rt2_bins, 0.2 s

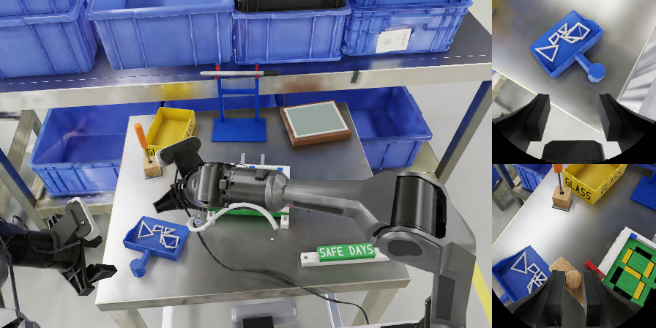R 292 103 126, 59 27 -76, 44 -90 2, 18. L 190 270 70, 34 -43 -84, -87 -49 -10, 56. Camera -196 19 736, 67 -4 -75, -7 -100 -2

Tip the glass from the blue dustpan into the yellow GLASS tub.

0 127 105 125 127 130 131 255 125 114 125 121 132 120 87
